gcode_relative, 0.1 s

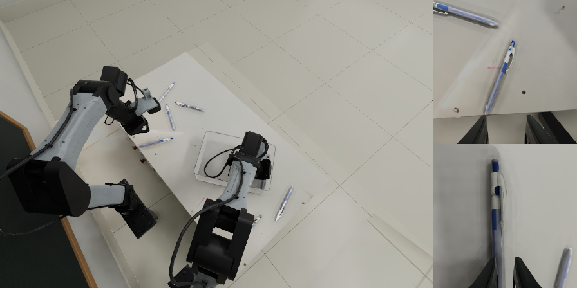R 438 -40 37, 49 -25 -84, 48 -72 49, 15. L 205 337 153, 29 -3 -96, -8 -100 0, 30. Camera 134 -118 809, 29 33 -90, 75 -67 0

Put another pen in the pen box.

T1 G91 G1 X-8.0 Y-9.8 Z21.5 A0.8 B-0.6 C-0.4 S15.0
T2 G91 G1 X-4.5 Y3.9 Z-13.9 A-0.2 B0.8 C-3.5 S30.2
